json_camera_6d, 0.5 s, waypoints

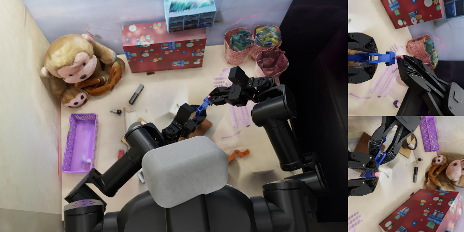R 146 -76 1156, -67 5 74, 32 -89 34, 11. L 112 -26 1188, 56 -44 70, 76 60 -23, 20. Camera 1266, -2 -35 -93
{"right": {"position": [0.146, -0.076, 1.156], "rotation": [-0.670, -0.462, -0.581, 0.315, -0.886, 0.341], "gripper": 0.011}, "left": {"position": [0.112, -0.026, 1.188], "rotation": [0.318, -0.663, -0.677, 0.763, 0.603, -0.232], "gripper": 0.020}}

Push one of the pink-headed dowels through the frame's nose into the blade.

{"right": {"position": [0.147, -0.073, 1.161], "rotation": [-0.668, -0.468, -0.579, 0.318, -0.882, 0.347], "gripper": 0.000}, "left": {"position": [0.112, -0.027, 1.188], "rotation": [0.317, -0.664, -0.677, 0.763, 0.603, -0.233], "gripper": 0.000}}
